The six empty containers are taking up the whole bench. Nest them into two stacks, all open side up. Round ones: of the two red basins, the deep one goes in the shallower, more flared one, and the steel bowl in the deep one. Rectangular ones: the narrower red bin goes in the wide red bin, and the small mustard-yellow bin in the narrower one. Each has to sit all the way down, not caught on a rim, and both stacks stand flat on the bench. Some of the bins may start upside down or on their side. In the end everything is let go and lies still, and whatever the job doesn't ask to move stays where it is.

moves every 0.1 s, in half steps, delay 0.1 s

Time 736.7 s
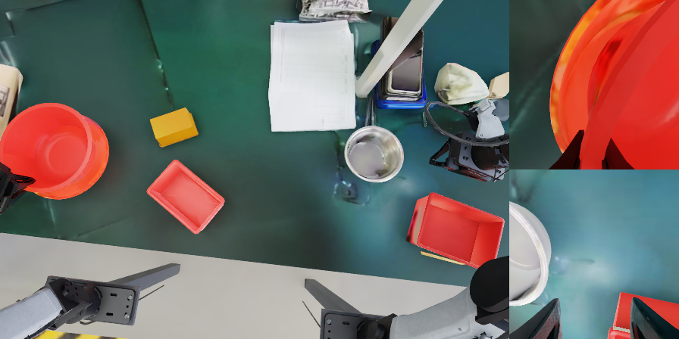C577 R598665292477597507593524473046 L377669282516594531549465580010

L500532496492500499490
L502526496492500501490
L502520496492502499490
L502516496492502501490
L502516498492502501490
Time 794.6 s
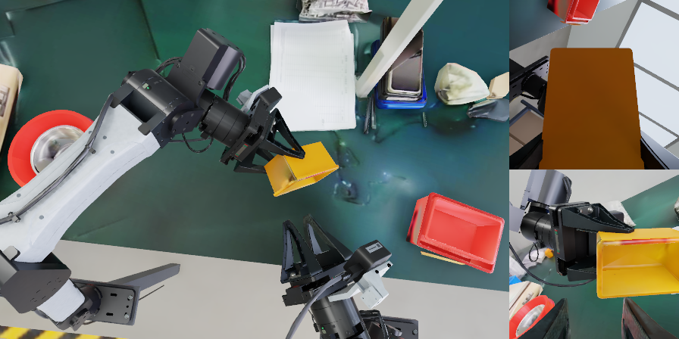C577 R513613260466508594581553525036 L513622282584534458547416527053

hold
hold
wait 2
R493502517
R486504535
R479512550
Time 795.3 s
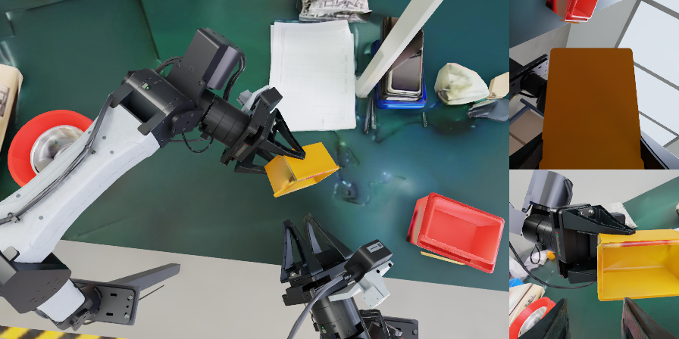C577 R513612261466506594580554525036 L513621281584534458547416527053

R473516550498494496500
R475510542500492496500
R476504534500490498500
R482502523502492496500
R483498519502492496500
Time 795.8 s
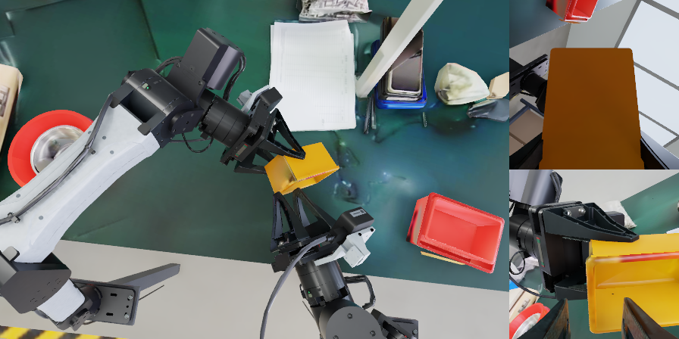C577 R510616270466508594580554524036 L513621281584534458547416527053

R487492519502494498500
R487494519
R487488519
R489484519
R489480519
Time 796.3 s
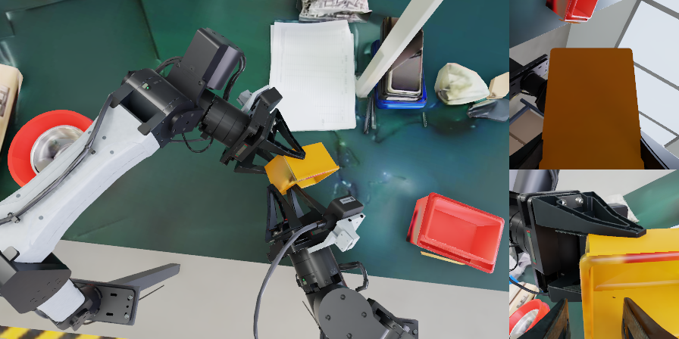C577 R508619273464510593581554525036 L513621281584534458547416527053

R493476515
R493476511
R494476506
R494476506
R496476506
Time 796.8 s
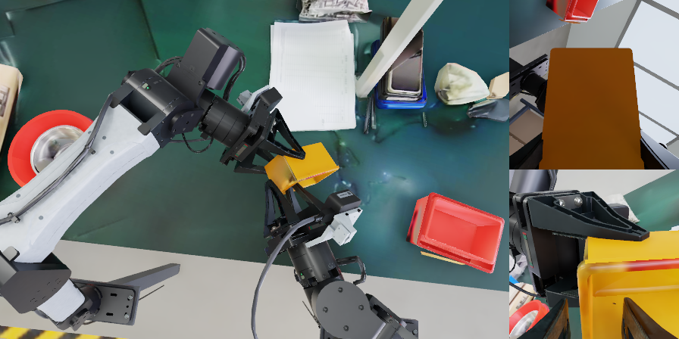C577 R507619275464510593580554526036 L513621281584534458547416527053

R496478506
R498482504
R498490502
R500496502
hold
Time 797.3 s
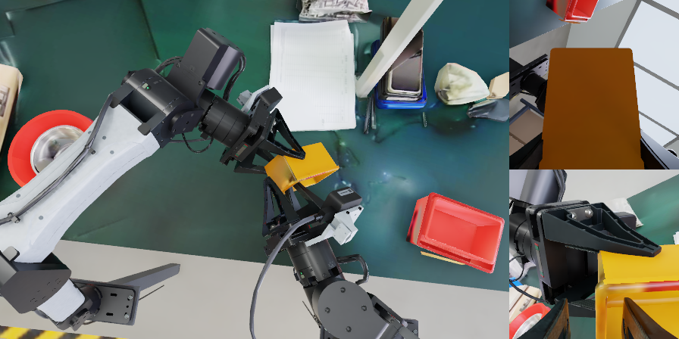C577 R506616275463508593580554527036 L513621281584534458547416527053

hold
hold
hold
R500500500500500500464
R500500500500500500464
R500500500500500500487
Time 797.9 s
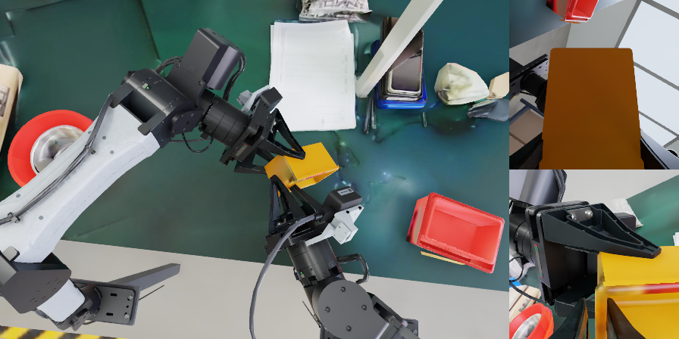C577 R507616276464508593581553526008 L513621281584534458547416527053

R494498496
R496498496
R496498498
L500502500500500500525
L500502500500500500525
L500502500500500500521
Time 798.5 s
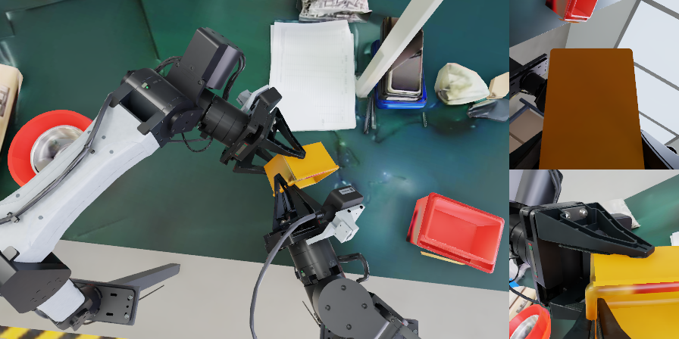C577 R507616276464508593581553526003 L513621281584534458547416527066

L498502502
L490498507
L483494513
R520508499497504490498 L468484524
R536516496493506480498 L452478535504502498500
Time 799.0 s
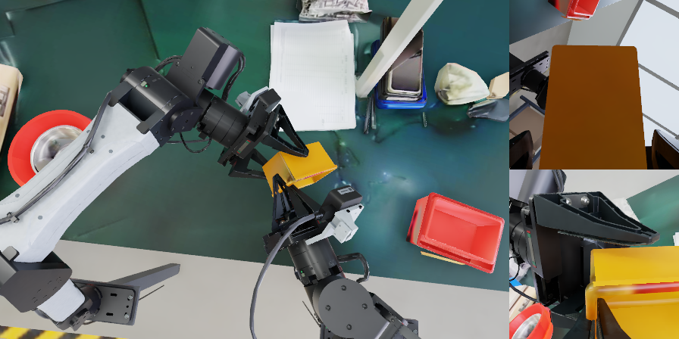C577 R507616276463509593581553527003 L512621281583535457549418528077

R556520492488506473498 L445458544508500493500
R568510493490508473498 L447442546511502489500
R558500494494506478498 L458440535513502487500
R560504492492504474498 L478462526515504485500
R570516491486506467498 L491484517509502487500
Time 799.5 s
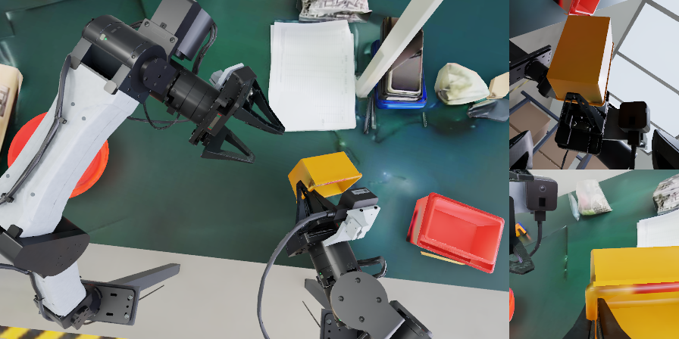C577 R517623274471526592590539518003 L502612287583536457550419529077

R554506492490504475498 L495498510503502492500
R554504492490504477498 L495500508
R564512492484506473498 L495500508
R554510492487506479498 L495500508
R554508494487506479498 L494498506
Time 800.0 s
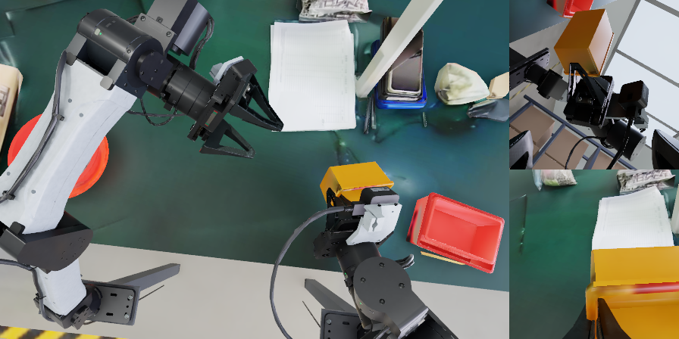C577 R530629272482544588597521509003 L502611288583535457548416526077

R563516490480508475498 L494498504
R554512492485508479498
R556512494483508481498
R566520491476510478498
R554518492481508483498
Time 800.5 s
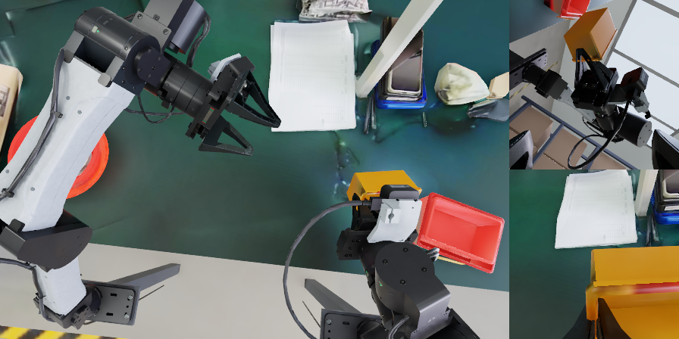C577 R542632270495558582600508501003 L501611288584533457547415526077

R554522494477508484498
R563526490471510482498
R554520492477510486498
R554522492475510488498
R563526490469512488498
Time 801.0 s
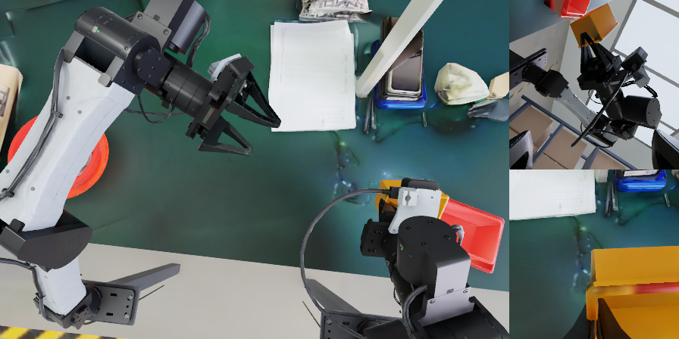C577 R555638269509572569600495492003 L501611288584533457547415526077

R554520492475510492498
R556522492474510494498
R563526488468512496498
R553522488474512496498
R553524488472510500498
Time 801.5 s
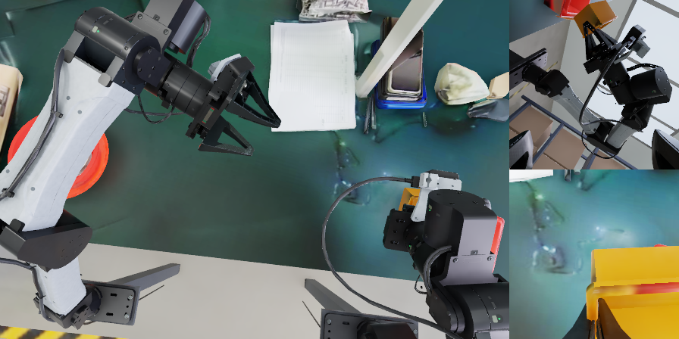C577 R568644267519585550598488483003 L501611288584533457547415526077

R561524486468512502498
R553522490474512502498
R553526488472510506498
R561526484468512508498
R553522488474510508498
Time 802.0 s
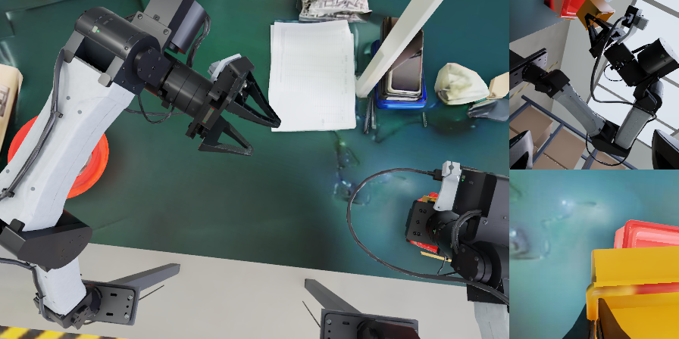C577 R579649265521593529596486475003 L501611288584533457547415526077

R549526489475510512498
R549522487475510514498
R551524488475510514498
R531518490483504509498
R523514490487502509498
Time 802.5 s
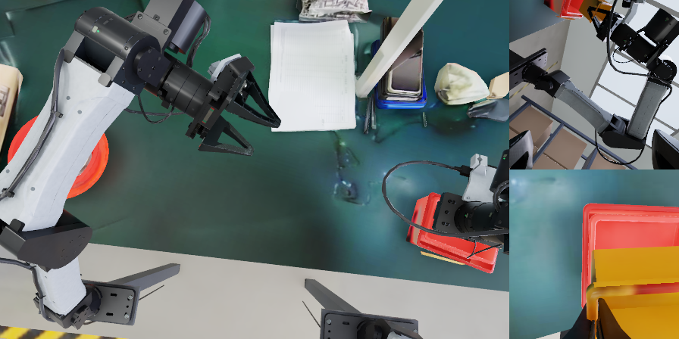C577 R591654263516598510594488468003 L501611288584533457547415526077

R523510488489504511498
R525512490489506511498
R521514489489504511498
R515510491491502509498
R513508491491502509498
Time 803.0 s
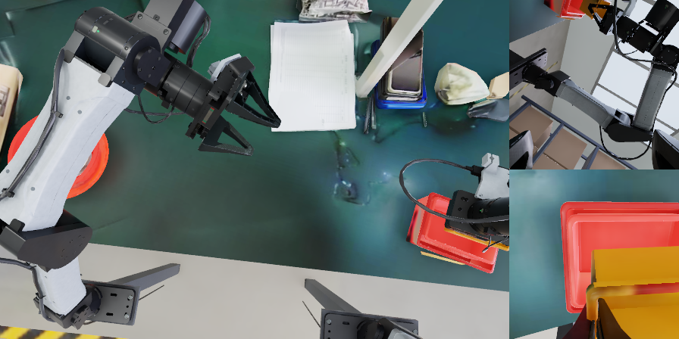C577 R596656262511599503594491466003 L501611288584533457547415526077

R513508491491504509498
R513510491491504509498
R511510489490504507498
R505506490494502504498
R503504492
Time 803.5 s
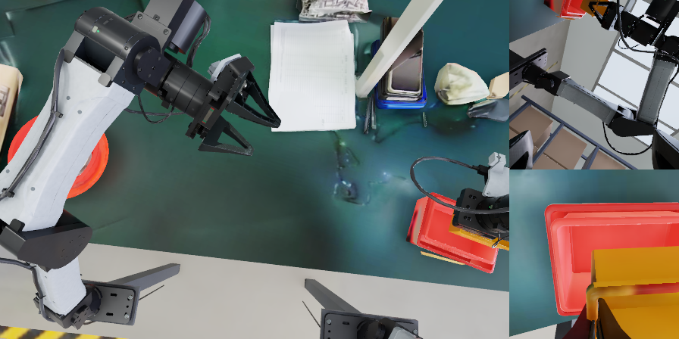C577 R599658262508600499593493464003 L501611288584533457547415526077

R499502490
R499502490496502504498
R497502490496502504498
R499502490
R500502494
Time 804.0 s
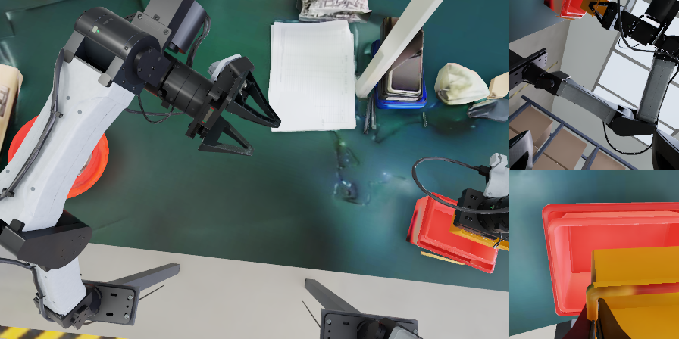C577 R600658262507600499593493464003 L501611288584533457547415526077

R500502496
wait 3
R500520498
R500538498500500498498
R497564492
R495576484494498500498
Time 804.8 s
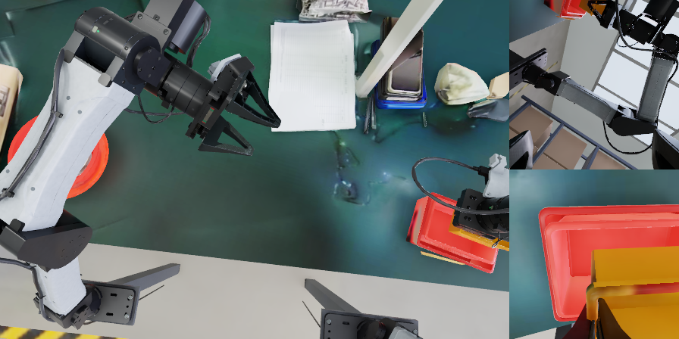C577 R600661262507600500593493464003 L501611288584533457547415526077

R495568482494498500498
R495560482494498500498
R495550484
R495546486494500500498
R495540486494500500498
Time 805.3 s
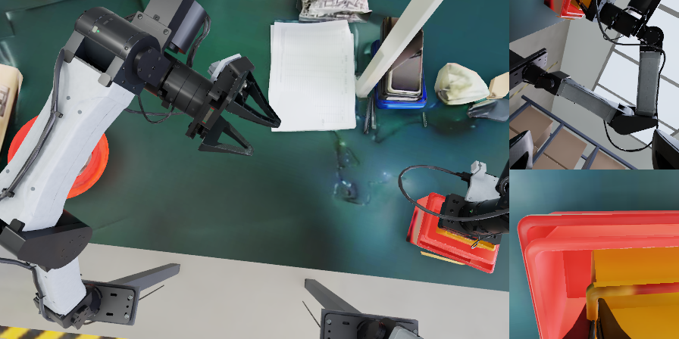C577 R600671262507600500593493464003 L501611288584533457547415526077

R495530486
R495526486
R495526488
R495530486
R495532486
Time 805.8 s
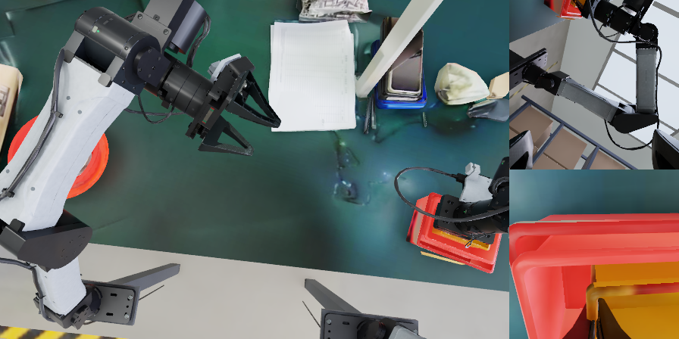C577 R600675262507600500593493464003 L501611288584533457547415526077

R495532486
R495526486
R493518486
R495514486
R495514486
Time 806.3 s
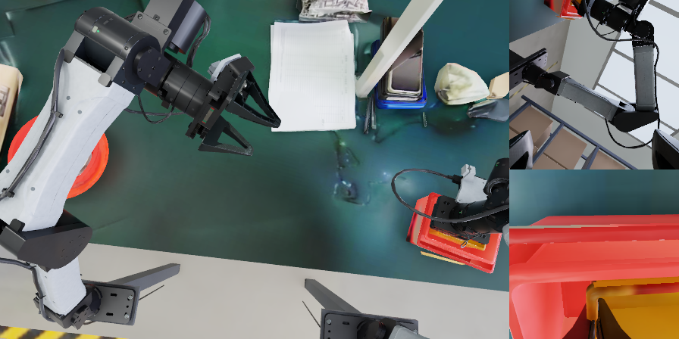C577 R600678262507600499593493464003 L501611288584533457547415526077

R495514488
R495514488
R497510490
R500506494
R500502496
hold
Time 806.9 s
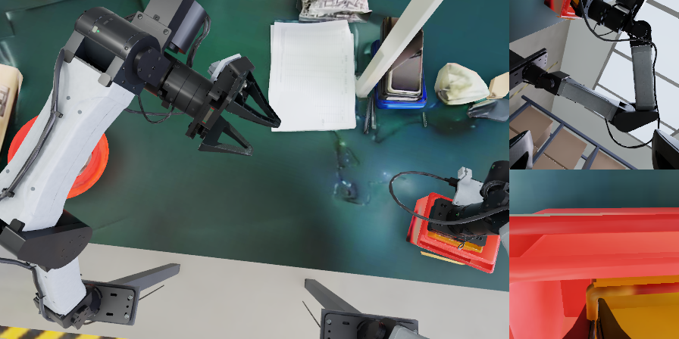C577 R599679261506600498593494465003 L501611288584533457547415526077

hold
hold
hold
hold
hold
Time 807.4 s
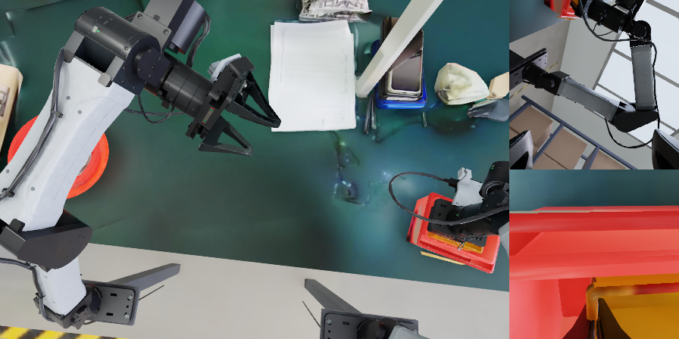C577 R599679260507600497593493465003 L501611288584533457547415526077

R500498502500500500514
R500498502500500500510
R500498502500500500506
R500496502
R502484506
R505474512
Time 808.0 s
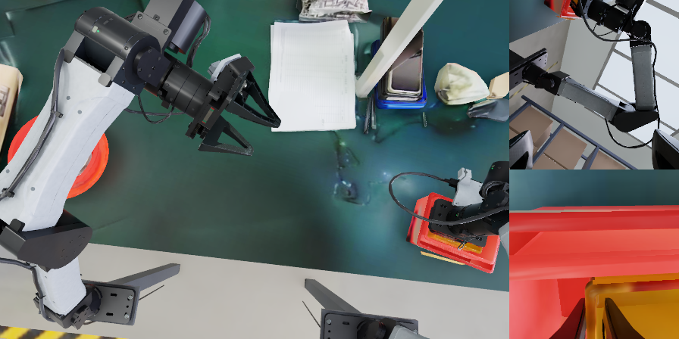C577 R599679260507600497593493465012 L501611288584533457547415526077

R507454518
R509440521
R509420521
R508404524506502496500
R504390528510500495518
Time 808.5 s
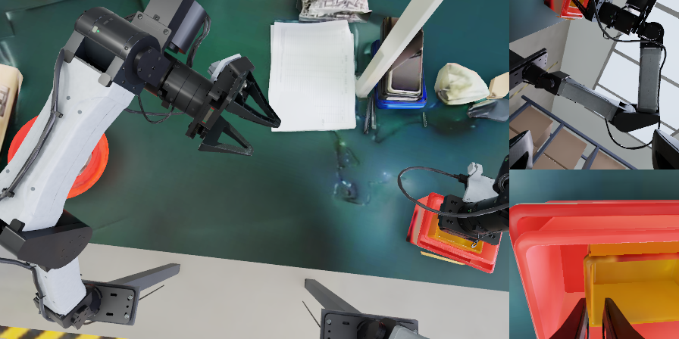C577 R600670261505600494593493465012 L501611288584533457547415526077

R500382528512498495518
R486372525516494495540
R474366526518490493540
R477402522518492495540
R489442517516498495533
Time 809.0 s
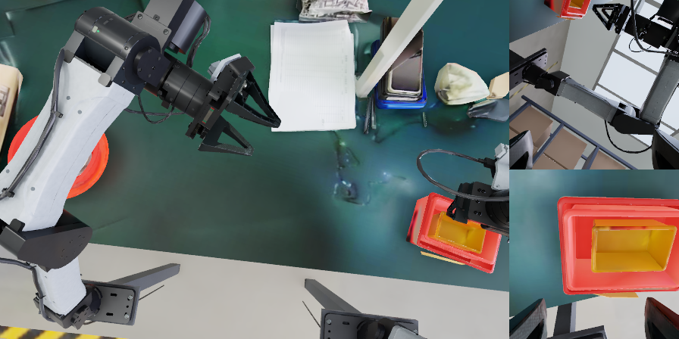C577 R598648264507600496595493469071 L501611288584533457547415526077

R494474506510502499520
R494482502506500500506
R494482504
R494482504
R494484504506500500500
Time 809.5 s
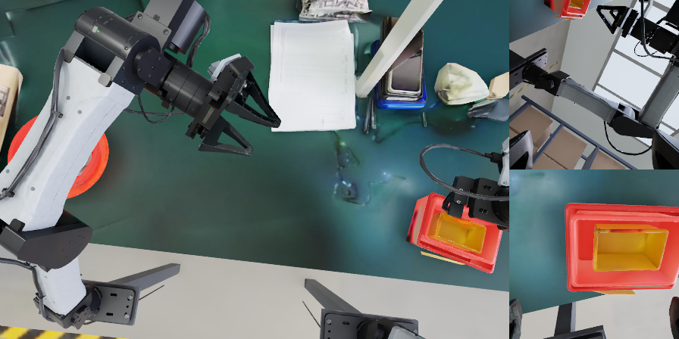C577 R597645265508600499595492469097 L501611288584533457547415526077

R496486502
R496492502
R498496502
hold
hold
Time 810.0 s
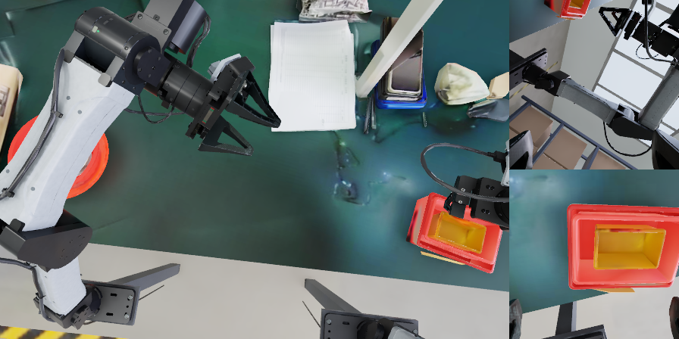C577 R597643265509600501595492469097 L501611288584533457547415526077

hold
hold
hold
hold
hold
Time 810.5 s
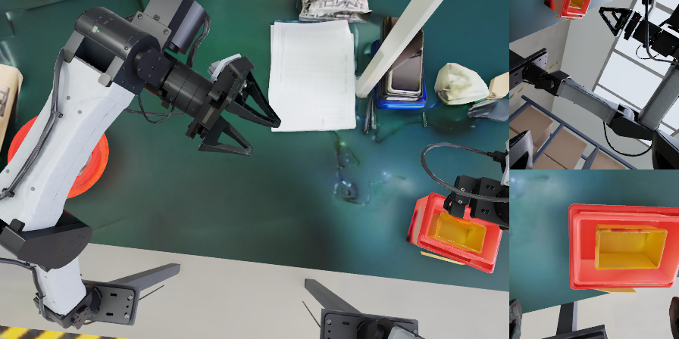C577 R597643265508600501595493469097 L501611288584533457547415526077

hold
hold
hold
hold
hold
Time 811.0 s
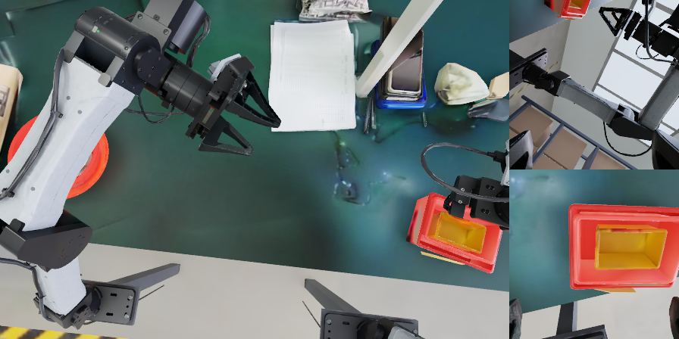C577 R597643265508600501595493469097 L501611288584533457547415526077

done
